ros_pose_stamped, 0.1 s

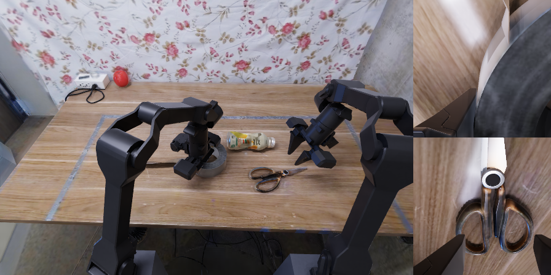R 326 -228 91, -12 39 -91, -97 -25 2, 41. L 321 72 31, -4 1 -100, 86 -50 -4, 23. Camera -127 32 656, 69 2 -73, 2 -100 -1
right_pose: {position: {x: 0.3257, y: -0.2277, z: 0.0905}, orientation: {x: -0.772, y: 0.601, z: 0.171, w: 0.119}}
right_gripper: {position: 0.0412}
left_pose: {position: {x: 0.3214, y: 0.0719, z: 0.0314}, orientation: {x: -0.866, y: -0.500, z: 0.013, w: 0.016}}
left_gripper: {position: 0.0234}

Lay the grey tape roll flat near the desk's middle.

right_pose: {position: {x: 0.3259, y: -0.2277, z: 0.0904}, orientation: {x: -0.771, y: 0.601, z: 0.173, w: 0.117}}
right_gripper: {position: 0.0807}
left_pose: {position: {x: 0.3206, y: 0.0719, z: 0.0304}, orientation: {x: -0.866, y: -0.500, z: 0.013, w: 0.016}}
left_gripper: {position: 0.0582}
